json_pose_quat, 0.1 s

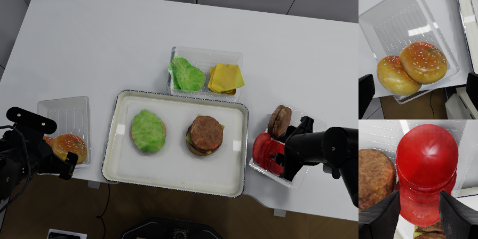R 313 -197 97, 15 21 -97, -96 28 -8, 42. L 224 316 153, 37 10 -93, -18 -97 -17, 99. Camera 142 17 755, 30 5 -95, 15 -99 0
{"right": {"position": [0.313, -0.197, 0.097], "rotation": [0.121, -0.599, 0.791, 0.038], "gripper": 0.042}, "left": {"position": [0.224, 0.316, 0.153], "rotation": [0.068, -0.976, 0.104, -0.180], "gripper": 0.099}}

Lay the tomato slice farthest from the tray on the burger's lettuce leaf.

{"right": {"position": [0.315, -0.188, 0.074], "rotation": [0.076, -0.592, 0.802, 0.025], "gripper": 0.082}, "left": {"gripper": 0.100}}
